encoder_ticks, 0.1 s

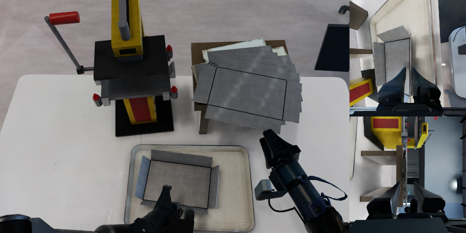R joints 12 74 -11 -15 -59 -82, 306 -190 219, 90 43 -2, 2 -1 100, 30. L joints -71 94 -32 81 20 -44, 173 33 46, 46 -33 -83, -85 10 -51, 13. Camera -3 2 878, 49 4 -87, 3 -100 -3
2184,2893,1921,1876,1381,1117,30,1239,3112,1684,2966,2275,1545,13

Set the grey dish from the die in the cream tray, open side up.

2161,2950,1898,1858,1339,1115,30,1240,3120,1685,2949,2270,1551,13
